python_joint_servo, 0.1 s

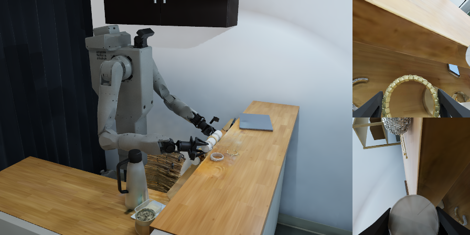R joints 1 -17 -12 97 -122 -35 -24, 636 -315 210, 87 48 -14, -18 3 -98, 49. L joints 19 29 -47 -99 71 8 -24, 627 -17 148, 81 -47 -34, -25 -81 53, 61. Torso joints -65. Base. Head 0 40. Camera 1034 -1834 960, -33 88 -34, 94 35 0
right.servo_j([0.021, -0.297, -0.206, 1.701, -2.125, -0.614, -0.421])
right.gripper.move(0.049)
left.servo_j([0.332, 0.499, -0.829, -1.720, 1.244, 0.136, -0.423])
left.gripper.move(0.061)
torso.move(-0.065)
base.move(0.000, 0.000, 0.000)
head.move(0.000, 0.697)

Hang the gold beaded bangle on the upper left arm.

right.gripper.move(0.045)
left.servo_j([0.312, 0.466, -0.748, -1.736, 1.436, 0.179, -0.405])
left.gripper.move(0.057)
base.move(0.000, 0.000, 0.001)
